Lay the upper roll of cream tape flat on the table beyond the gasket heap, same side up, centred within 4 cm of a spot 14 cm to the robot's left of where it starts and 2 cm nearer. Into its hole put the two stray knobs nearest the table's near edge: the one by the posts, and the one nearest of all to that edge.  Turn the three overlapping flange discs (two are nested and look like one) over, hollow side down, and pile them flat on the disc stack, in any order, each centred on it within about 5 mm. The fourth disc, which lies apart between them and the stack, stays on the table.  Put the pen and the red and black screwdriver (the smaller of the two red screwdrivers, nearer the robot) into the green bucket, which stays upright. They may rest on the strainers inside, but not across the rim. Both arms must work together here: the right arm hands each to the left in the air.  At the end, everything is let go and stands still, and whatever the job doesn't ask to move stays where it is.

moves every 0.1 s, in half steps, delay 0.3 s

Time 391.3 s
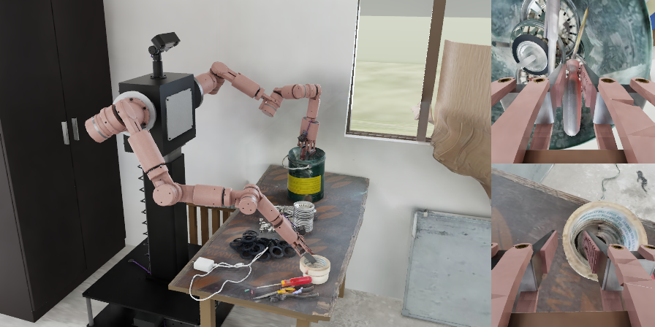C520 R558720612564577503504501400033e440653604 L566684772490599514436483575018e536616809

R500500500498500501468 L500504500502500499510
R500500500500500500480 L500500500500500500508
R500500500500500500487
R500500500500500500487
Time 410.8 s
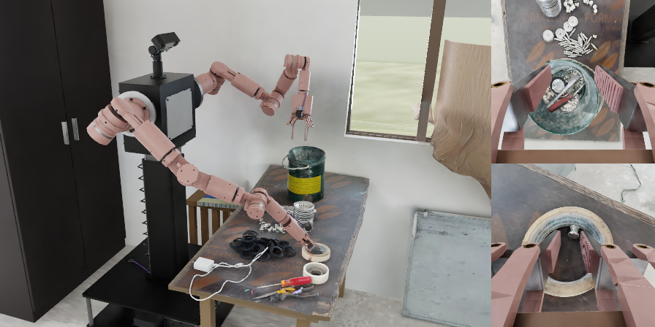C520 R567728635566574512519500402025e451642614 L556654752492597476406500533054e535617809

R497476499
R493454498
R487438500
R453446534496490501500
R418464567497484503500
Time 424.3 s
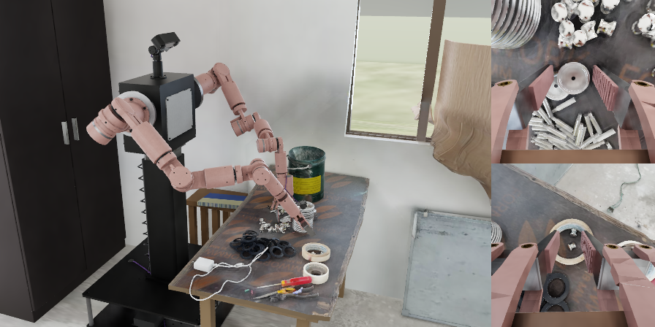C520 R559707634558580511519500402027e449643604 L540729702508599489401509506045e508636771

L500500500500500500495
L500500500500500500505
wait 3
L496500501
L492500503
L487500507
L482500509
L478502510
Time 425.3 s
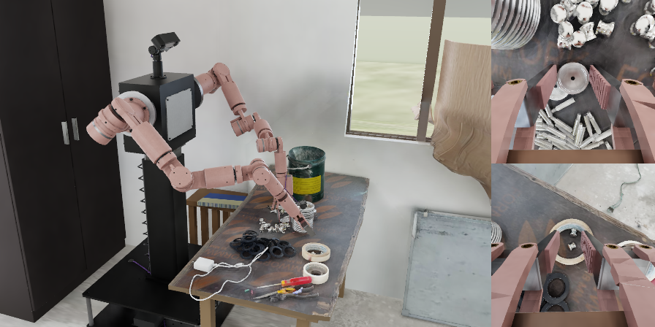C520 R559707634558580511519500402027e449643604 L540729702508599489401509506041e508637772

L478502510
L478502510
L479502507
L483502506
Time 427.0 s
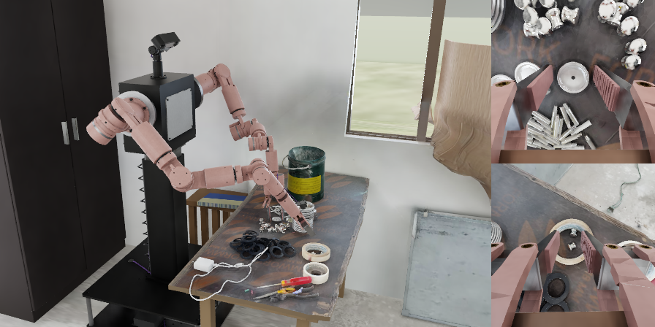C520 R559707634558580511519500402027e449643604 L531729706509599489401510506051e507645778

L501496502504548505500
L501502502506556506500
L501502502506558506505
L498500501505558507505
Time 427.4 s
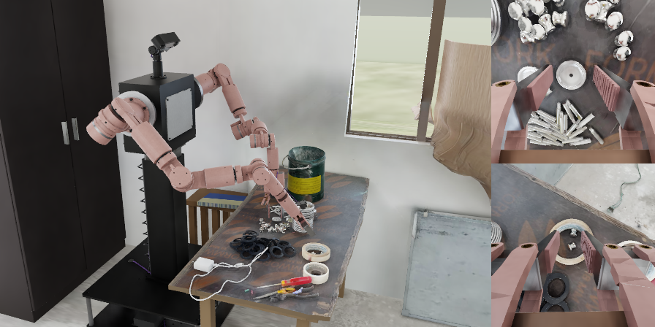C520 R559707634558580511519500402027e449643604 L530727706505599489403507525051e508643777

L501504502503538503505
L502510499503522501500
L500512500501512502500
L499508498
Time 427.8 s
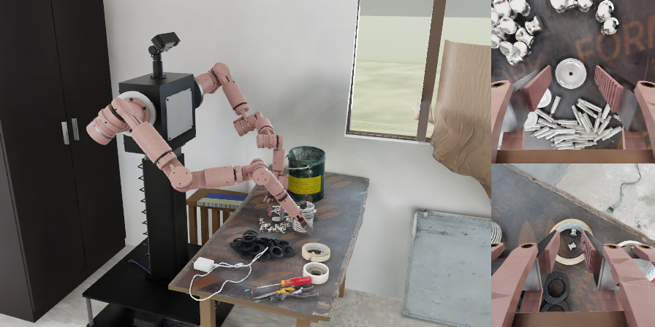C520 R559707634558580511519500402027e449643604 L531728707497600494423501564055e511635772

L500506500
hold
hold
hold
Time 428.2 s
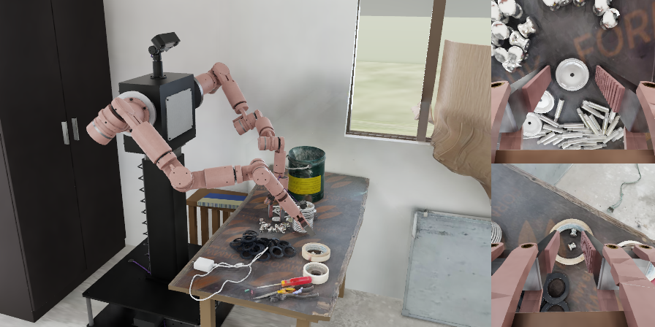C520 R559707634558580511519500402027e449643604 L531730707496600495426500568055e510634771

L499500498
L499502498
L499504498
L499504498
L499504498
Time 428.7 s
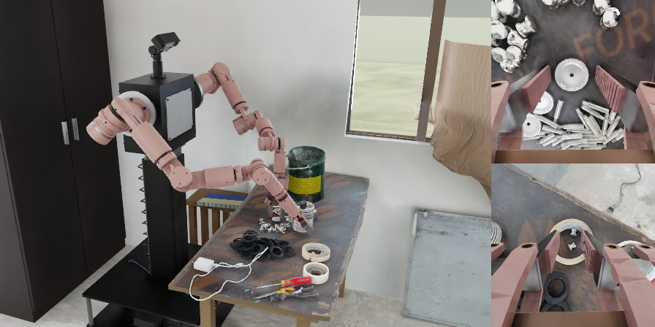C520 R559707634558580511519500402027e449643604 L531730707496600495426500568055e510633770

hold
L500500500
hold
hold
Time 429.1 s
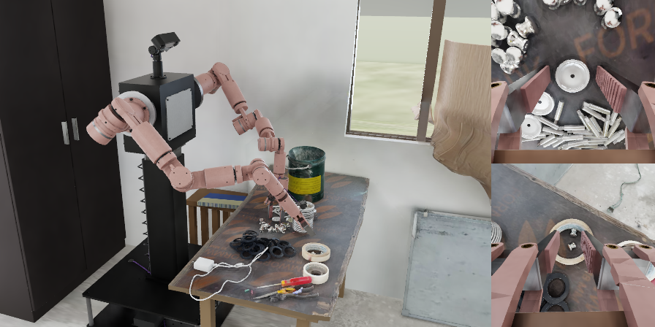C520 R559707634558580511519500402027e449643604 L531731707496600495427500568057e510633770

hold
L500498500
L500496500
L500498500500500500479
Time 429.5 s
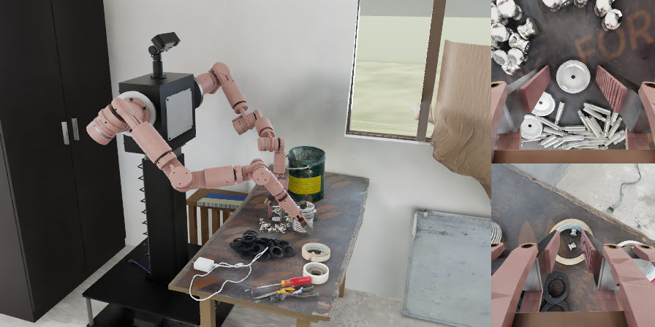C520 R559707634558580511519500402027e449643604 L531731707496600494427501568057e510633770

L500498500500500500479
L500500500500500500486
L495506504
L499496503
hold
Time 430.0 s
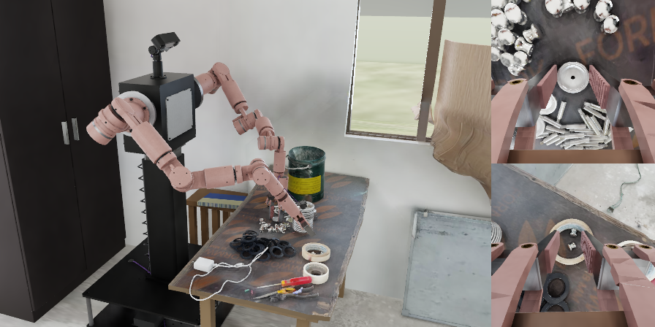C520 R559707634558580511519500402027e449643604 L531729706496600494427501568040e510633770

L500500500500500500506
hold
hold
hold
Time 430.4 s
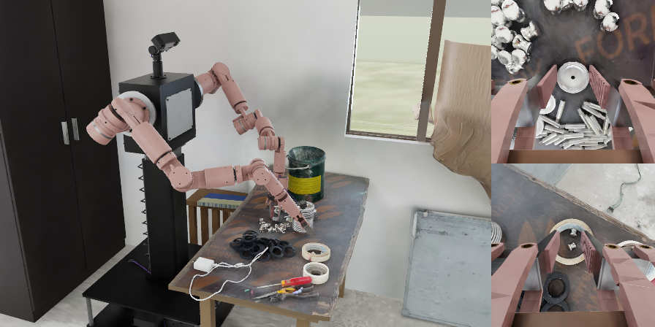C520 R559707634558580511519500402027e448644603 L531729707496600494427501568040e510633771

R488490508497496497500 L500492500
R479482518493492492500 L500484500
R457464534484482485500 L493460505
R435448551477474478500 L487440511
R425440558474470473500 L488424513497500503500
R422438562474468473500 L486412514492500507500
R429444562484476480500 L504404501477496519500
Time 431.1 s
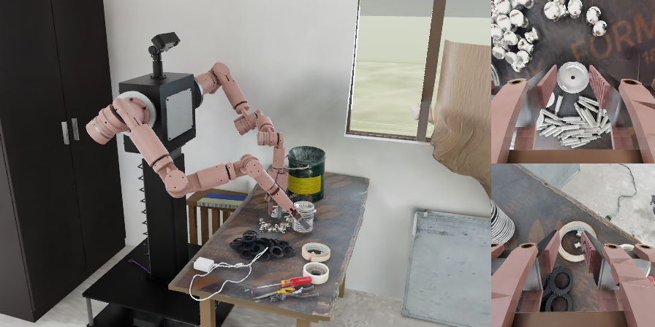C520 R551698641566575511530487405027e443647598 L529721708495600494427500568040e513634774

R438452558495484485500e475518496 L524400489464494530500
R452464555511494496500e484518508 L534406488461492533500
R459474553525502506500 L533414484463492532500
R473480548540512516500 L526442489474494522500
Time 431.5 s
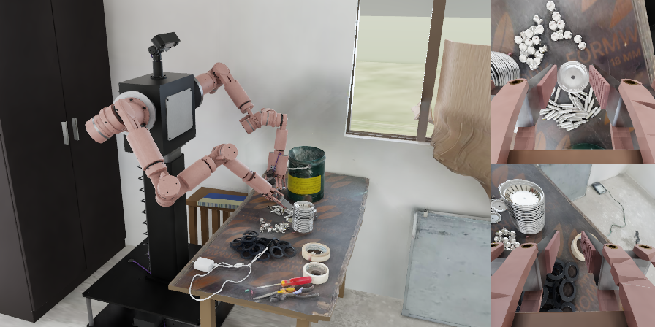C520 R536686654575565514542470414027e436651594 L528702708481596479425500566040e520634783

R481488547549520525500 L517464494485496512500
R486492545554522527500 L505484496494498506500
R486494545554522527500 L501496497
R484496544554522527500
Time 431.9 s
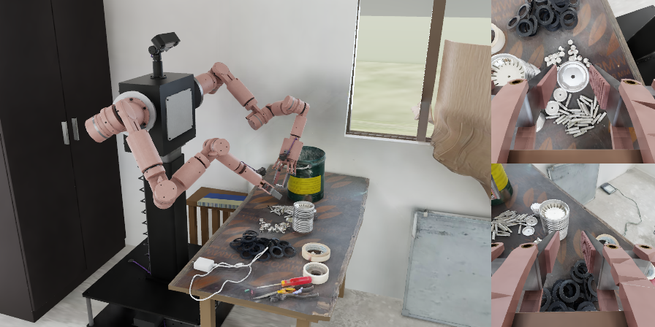C520 R529682665569567527537499407027e434655597 L533688706467585460423500564040e525631791

R484492546554522527500
R484494546555522529500e476530545
R486494545555522529500e468532547
R484494546557524529500
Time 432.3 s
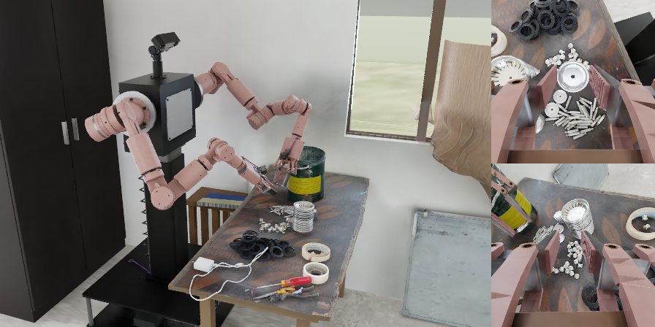C520 R525681674561566544516543411027e431659604 L533688706466585459423499563040e525631791

R484494544555524529500
R486496545554522527500
R489496546554522525500
R505512549537516521500
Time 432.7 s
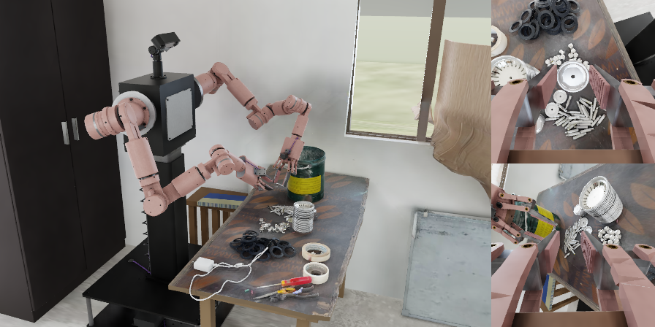C520 R522679684556557560489577437027e425665613 L533688706466585459423500563040e525631791

R521524554521508512500
R524522544510502505500
R522518532
R512508517
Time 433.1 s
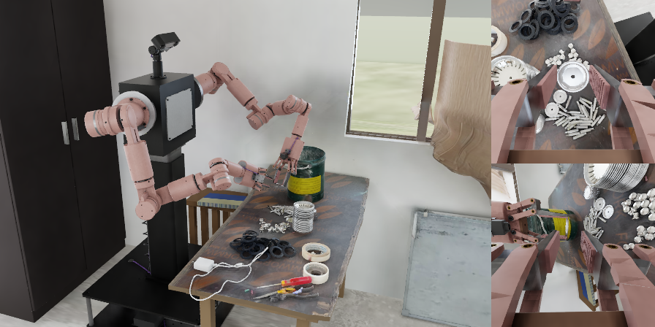C520 R524681694557547568470588464027e419668622 L533688706466585459423500563040e525631791

R502500506
hold
hold
R507504508
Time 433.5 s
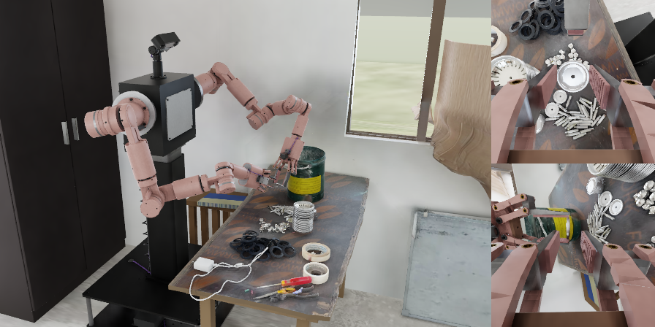C520 R526684698556547569470589465027e421667627 L533688706466585459423500563040e525631791

R515508518
R523514528
R528516537
R528518537500500500495
R525518534500500500495
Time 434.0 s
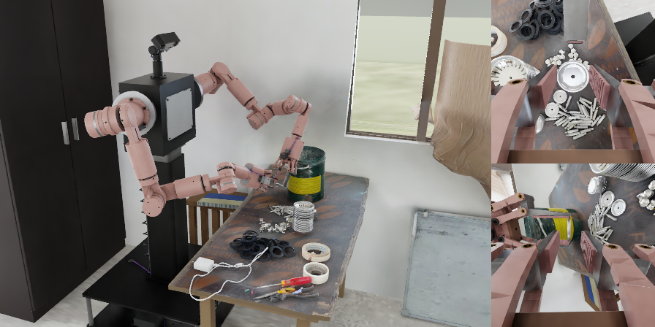C520 R529685701556546568470589465027e422666629 L533688706466585459423500563040e525631791

R520516527500500500495
R517514524
R512510517
R506504511
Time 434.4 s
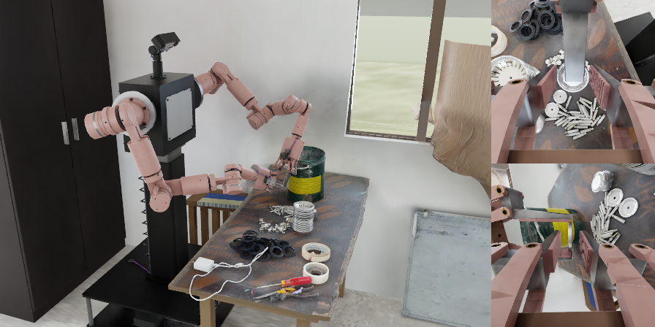C520 R535689708556547568470589465023e426664634 L533688706466585459423500563040e525631791

R501502504500500500479
R501500502500500500479
R500500500500500500489
hold
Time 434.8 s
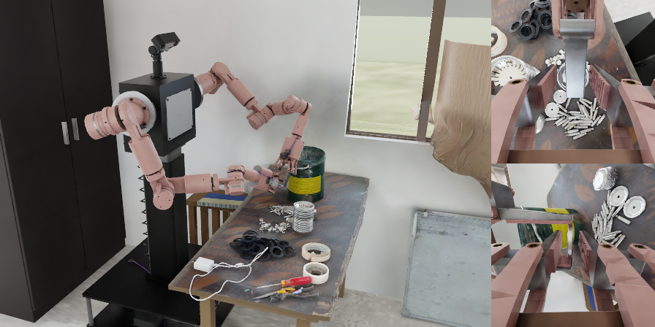C520 R536691710556547568470588465012e428663636 L533688706466585459423500563040e525631791

hold
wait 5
L500500500500500500537
L500500500500500500537
L500500500500500500527
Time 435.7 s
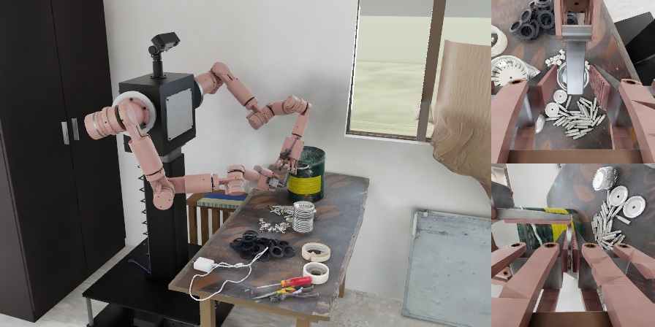C520 R536691710556547568470588465004e428663636 L533688706466585459423500563040e525631791

L500500500500500500508
hold
hold
hold
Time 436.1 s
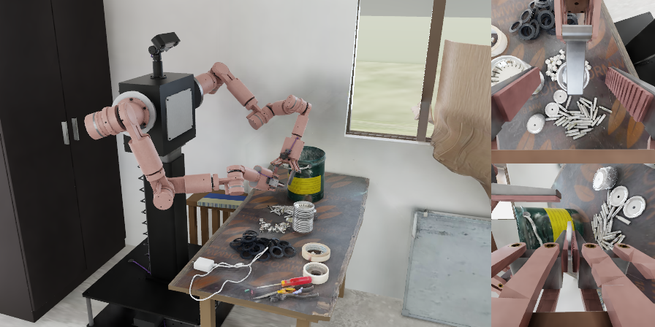C520 R536691710556547568470588464004e428663635 L533688706466585459423500563076e525631791

R500500500490494491497
R500500500483486481497
R500500500466472459497
R502500499451460441497
R501502497445454435497
R501500497444452431497
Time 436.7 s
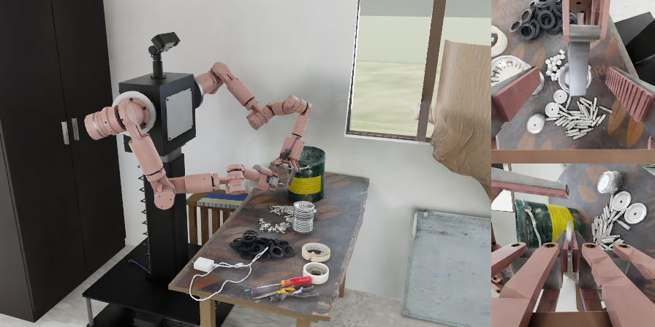C520 R536690711557546568491586449004e429662632 L533688706466585459423500563076e525631791

R499502498444452431497
R499502498442454432497
R501500497442454432497
R501500497444452431497
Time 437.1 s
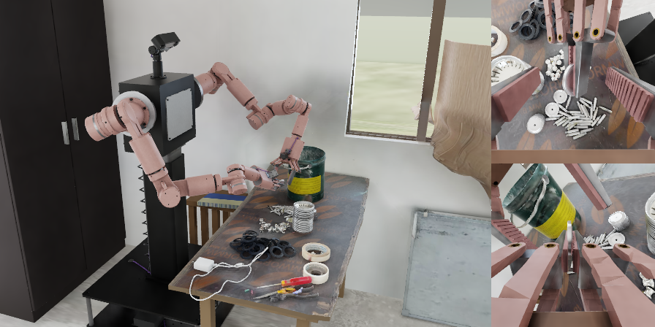C520 R536691711556546569551546427004e433660623 L533688706466585459423500563076e525631791

R501500497444452431497e513488478
R499502498442452432497e512488481
R500500500444454431497 L500500500496500501500
R501500497444452431497 L500502500493500505500
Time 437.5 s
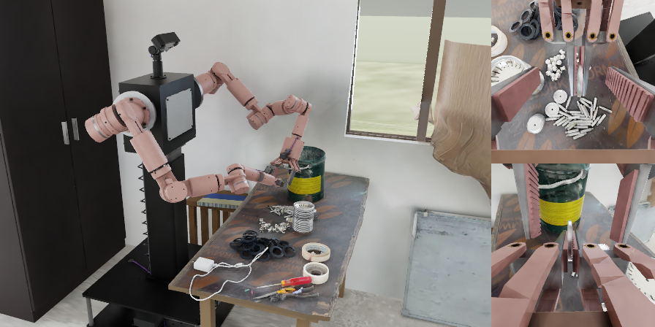C520 R536691711556546569581488442004e436657616 L533688706466585459423500563076e525631791

R499502498444454433497 L500504500489500510500
R502500499445456435497 L500502500482500515500
R500500500453462447497 L501502502482500515493
R502498499464470458497 L503504501486498514493
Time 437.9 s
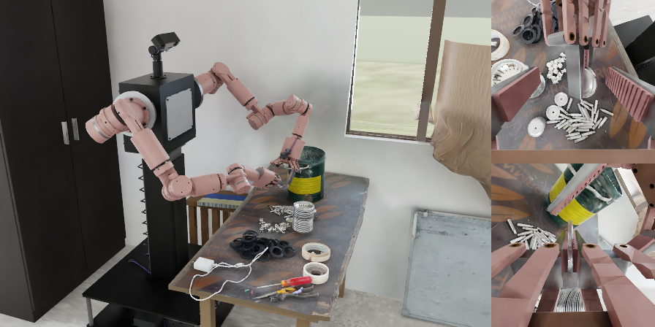C520 R536690711556546569570429491004e439654612 L533688705464582456423500564076e525632792

R501500497477482472497e501498497 L503502501490498508494
R502500499488490483497e498502501 L503500501493500505500
R500500500495494491497
hold
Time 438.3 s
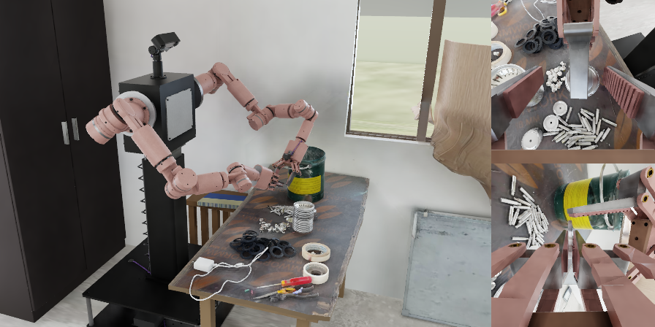C520 R537690711556547568536412531004e442650609 L533688706456573447423500564070e525634795

hold
hold
hold
hold
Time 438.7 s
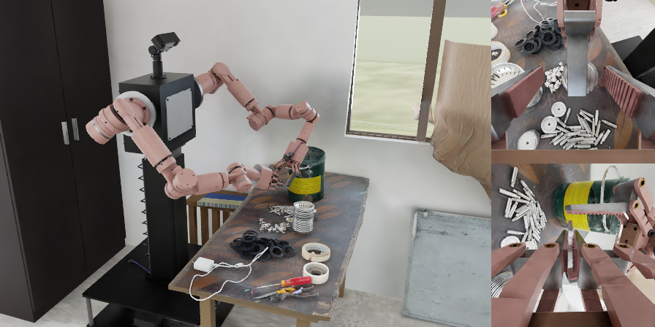C520 R537690711556546569529411535004e442650609 L533689706455571446423500564069e525634795

L498500501
L497498503
L496496508500500500487
L495496510500500500487
L496498508500500500488
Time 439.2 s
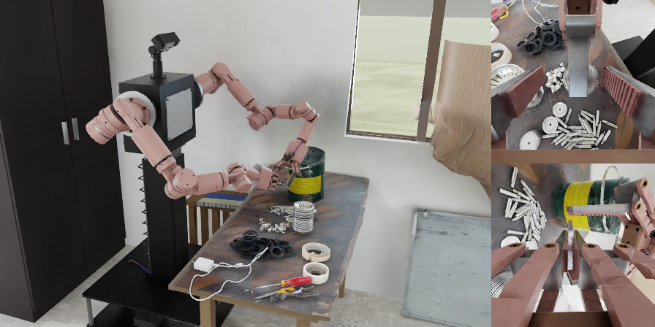C520 R537690711556546569529411535004e442650609 L533688706455571446423500564069e525634796

L498498505
L499498503500500500479
L498500501500500500481
L498500501500500500488
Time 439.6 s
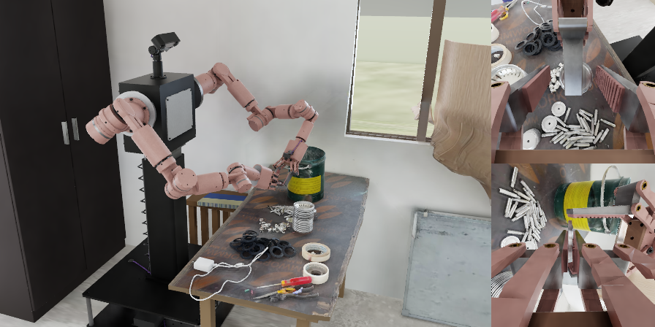C520 R537690711556546569529411535004e442650609 L533688707455571446423501564054e525636797

L500500500500498500495
L500500500500500500495
L500500500501500502495
L500500500500500500505
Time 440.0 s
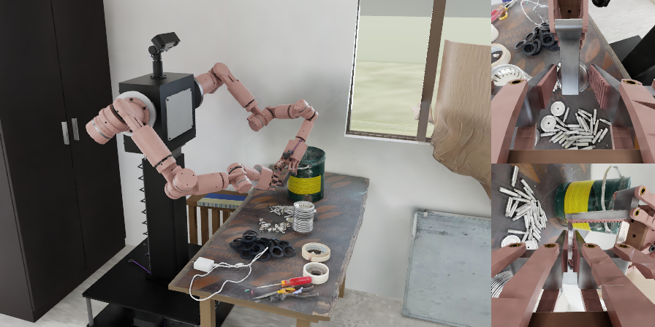C520 R537690711556546569529411536004e442650608 L532688708455571446423501564040e525636798

hold
hold
hold
hold
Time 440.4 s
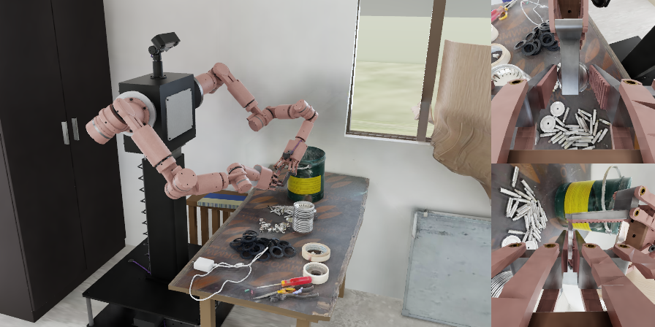C520 R537690711556546569529411536004e442650608 L532688708455571446423500564040e524636798

L500500500500500500514
L500500500500500500506
hold
hold
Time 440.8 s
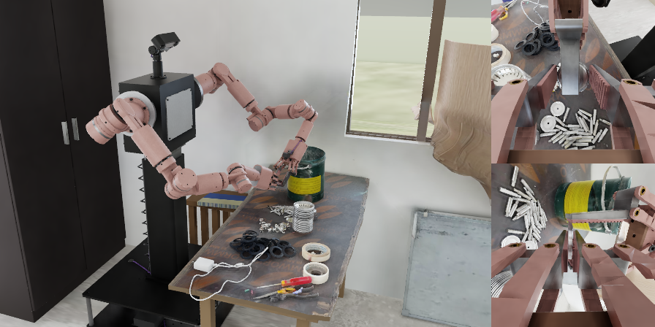C520 R537690711556546569529411536004e442650608 L532688708455571446423500564043e524636798

hold
hold
hold
L499502498
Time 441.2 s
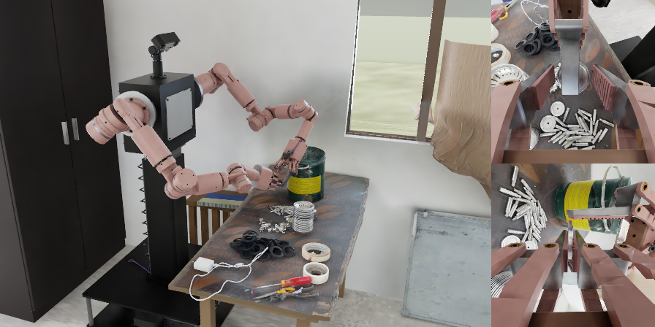C520 R537690711556546569529411536004e442650608 L532688708455571446423500564046e524636798

L497504499
L500502500500500500488
L500502500500500500488
L499500498500500500493
L499500498500500500495
L500500500500500500495
L500500500500500500495
L500500500500500500505
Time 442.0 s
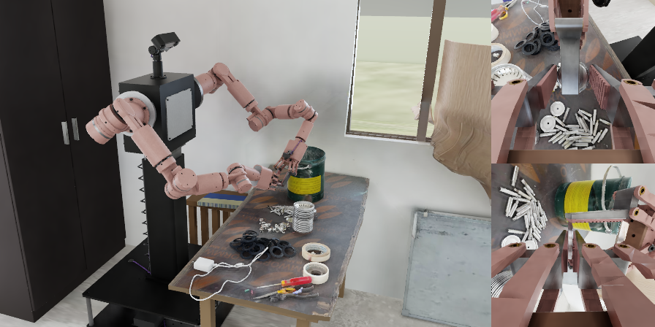C520 R537690711556546569529411536004e442650608 L532688708455571446423500564040e524636798

hold
hold
hold
R500500500500500500515
R500500500500500500515
R500500500500500500513
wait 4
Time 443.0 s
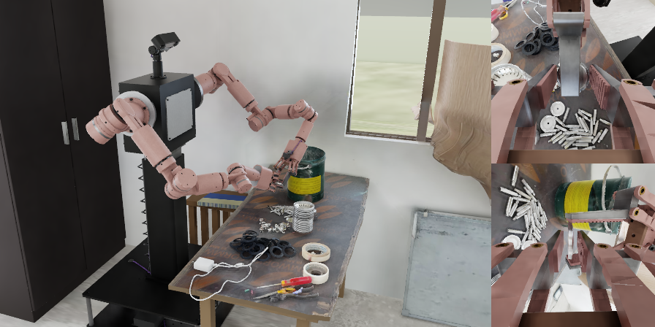C520 R537690711556546569529411536017e442650608 L532688708455571446423500564040e524636798

R495494491
R488488483
R473478465498500501509 L508508510
R458468449498500501509 L516514520
R452460436499500498508 L526516527504486501500
R447456430 L534518530509472501500
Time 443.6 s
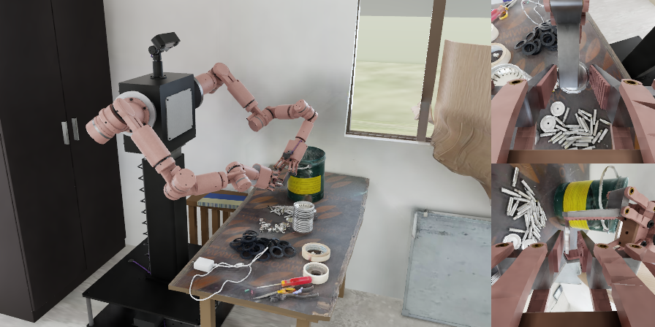C520 R534687707556546569530411535020e441650602 L533688708455571446423500564040e524637799

R444456427 L533518528517456500500
R444454427 L531512523522442501500
R453462438 L527508522523438500500
R463470450e467484450 L527510522523438500500
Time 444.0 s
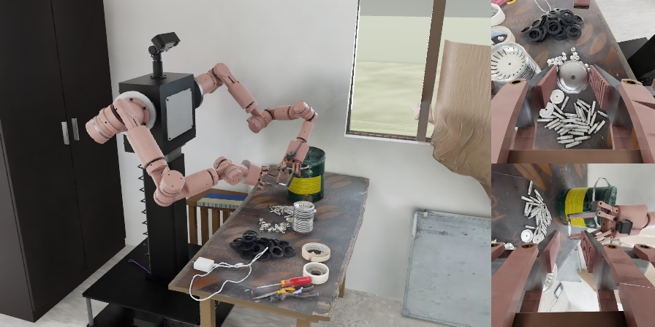C520 R524679696556546569530411535027e436647588 L538691713463573443414496551040e523640804

R475480466e476490468 L528508520522440501500
R484488478 L526506518522440501500
R492494490 L528506518523438500500
L528506518523440500500
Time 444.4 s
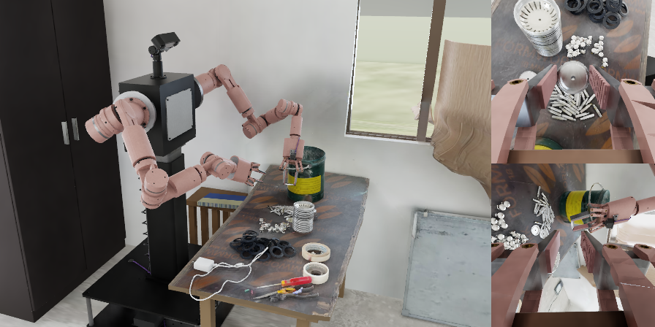C520 R515671684556546569529411536027e429643575 L546693718490583446401490504040e518649809

L527506516523440500500
L526504514522440501500
L527514505517454500500
L528524496513466500500
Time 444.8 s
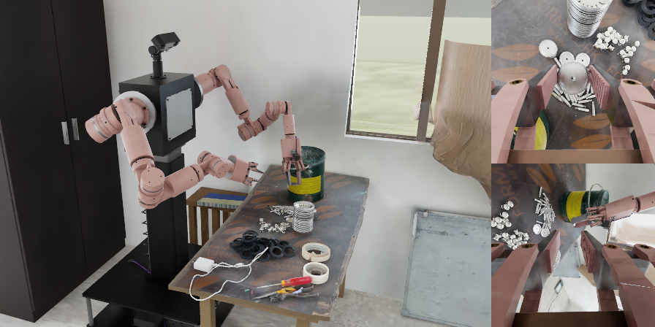C520 R513670682556546569529411536027e427642573 L553695723513593465413494451040e514651800

L526538484506482500500
L527546474
L524544479
L521536482
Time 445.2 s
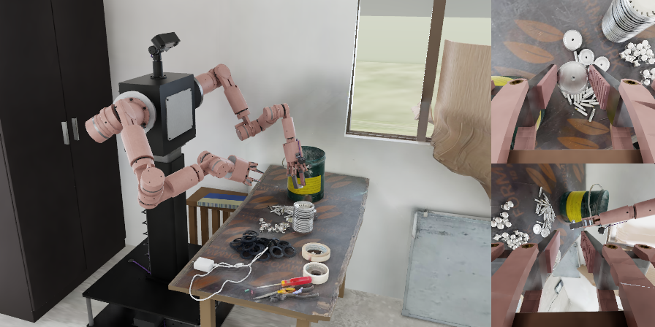C520 R513670682556546569529411536027e427642573 L558699723520595478429499430040e513648792

L514524486
L507514491
L503506497
hold
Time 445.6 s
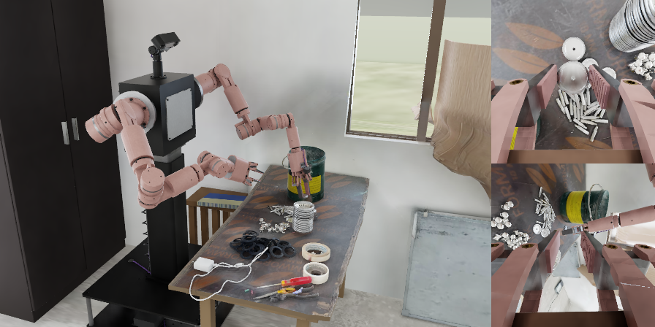C520 R513670682556546569529411536027e427642573 L563708719521595479430499429040e513647789

hold
hold
L503504497
L506506494
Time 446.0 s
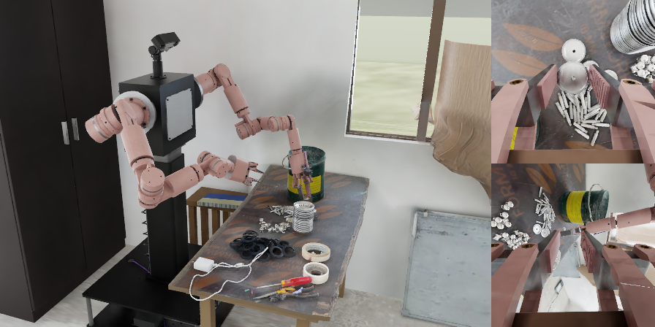C520 R513670682556546569529411536027e427642573 L563709718521596479430499429040e513646788

L514514485
L522520477
L525522474
L527522474
L519518481
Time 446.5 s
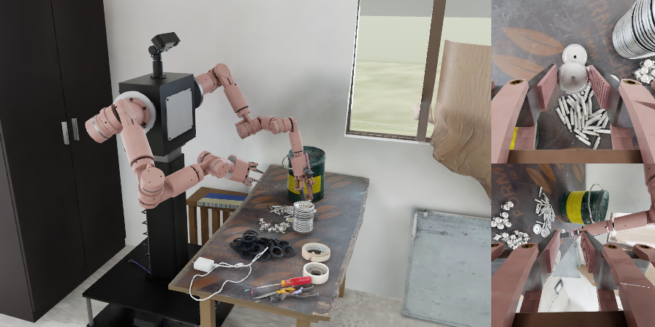C520 R513670682556546569529411536027e427642573 L567712715521595479430500429040e514643786

L512514485
L507512491
L504508494
L503506497
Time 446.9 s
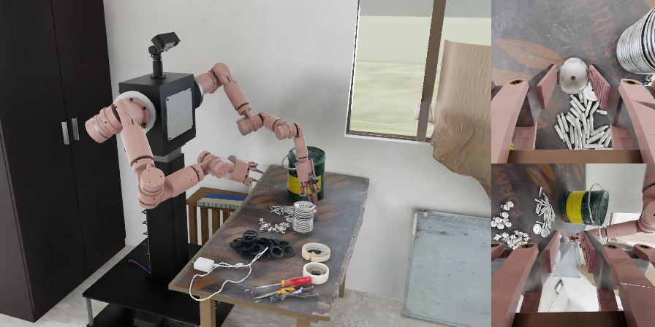C520 R513670682556546569529411536027e427642573 L571717711521595479430500429040e515638781

L502504499
hold
hold
hold
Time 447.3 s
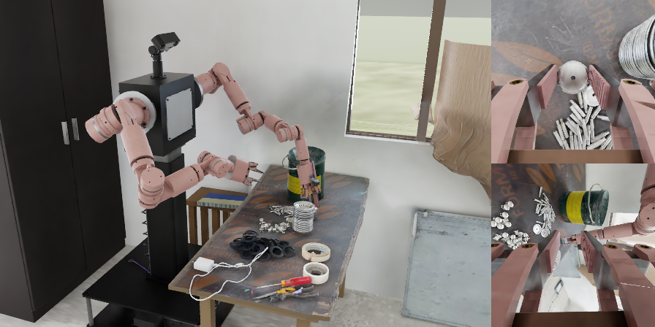C520 R513670682556546569529411536027e427642573 L572718710521595479430500429040e515637780

hold
L499502498
hold
L497506499
L497508499
L497508499
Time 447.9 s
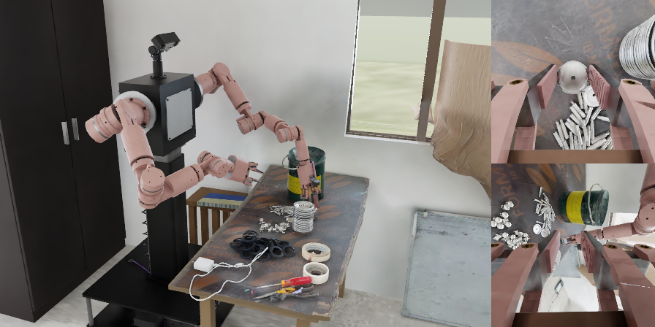C520 R513670682556546569529411536027e427642573 L572718710521595479430500429040e515637780

L497508499
L497506499
L497504499
L499502498500498500514
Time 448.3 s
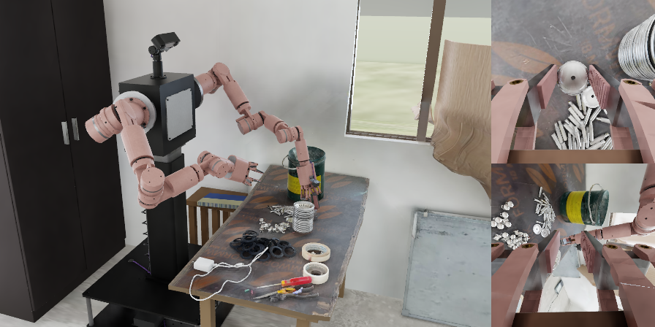C520 R513670682556546569529411536027e427642573 L571719709521595478430499429040e515637779

L500500500502498499507
hold
hold
hold
